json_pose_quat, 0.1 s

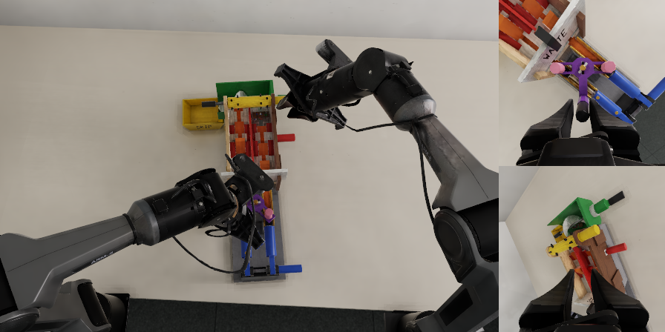R 388 -38 192, 19 54 -82, -34 -75 -57, 21. L 185 54 137, 17 -10 -98, -69 -72 -5, 21. Camera -3 12 840, 38 3 -93, 5 -100 -1
{"right": {"position": [0.388, -0.038, 0.192], "rotation": [0.296, -0.935, 0.191, -0.039], "gripper": 0.021}, "left": {"position": [0.185, 0.054, 0.137], "rotation": [0.015, 0.923, -0.372, 0.100], "gripper": 0.021}}

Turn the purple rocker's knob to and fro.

{"right": {"rotation": [0.295, -0.935, 0.191, -0.038]}, "left": {"position": [0.174, 0.042, 0.136], "rotation": [0.024, 0.942, -0.323, 0.089], "gripper": 0.020}}
